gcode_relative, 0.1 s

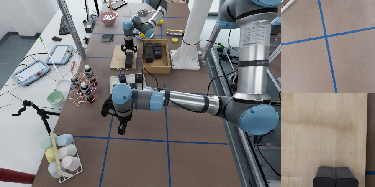R 521 5 63, 0 0 -100, -100 3 0, 80. L 468 798 255, 4 -3 -100, -20 -98 2, 88. Camera 373 1117 1008, 2 -57 -82, -100 -4 0

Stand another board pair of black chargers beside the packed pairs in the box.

T1 G91 G1 X0.4 Y0.1 Z1.1 A0.0 B0.0 C0.0 S40.9
T2 G91 G1 X0.0 Y0.0 Z0.0 A0.0 B0.0 C0.0 S87.6
